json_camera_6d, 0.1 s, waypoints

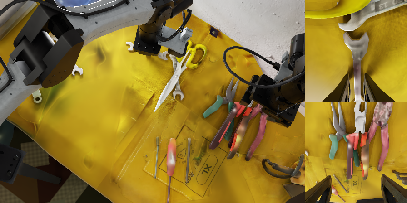R 246 15 781, -21 26 94, 86 51 5, 72. L -11 -146 911, -4 28 96, -21 94 -28, 22. Camera 845, 14 -27 -95
{"right": {"position": [0.246, 0.015, 0.781], "rotation": [0.470, -0.818, 0.332, 0.858, 0.511, 0.046], "gripper": 0.072}, "left": {"position": [-0.011, -0.146, 0.911], "rotation": [0.976, 0.218, -0.019, -0.215, 0.935, -0.282], "gripper": 0.022}}

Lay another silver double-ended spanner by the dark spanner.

{"right": {"position": [0.246, 0.014, 0.784], "rotation": [0.467, -0.815, 0.343, 0.860, 0.508, 0.036], "gripper": 0.073}, "left": {"position": [-0.011, -0.145, 0.912], "rotation": [0.976, 0.216, -0.009, -0.210, 0.936, -0.282], "gripper": 0.021}}
